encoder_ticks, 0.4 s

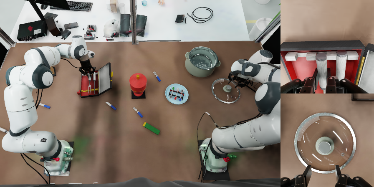R joints -4 -2 -20 -142 0 141 19, 429 -723 146, 0 0 -100, -69 -72 0, 51. L joints -3 43 -12 -90 3 113 -19, 585 389 32, -36 -3 -93, 10 -100 0, 18. Camera -150 -28 1208, 44 -1 -90, -1 -100 0
2004,2022,1819,432,2042,3647,2263,51,2016,2542,1913,1027,2078,3333,1828,18

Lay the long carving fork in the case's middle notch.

2004,2022,1819,432,2042,3647,2263,50,2015,2554,1915,1029,2078,3345,1829,0
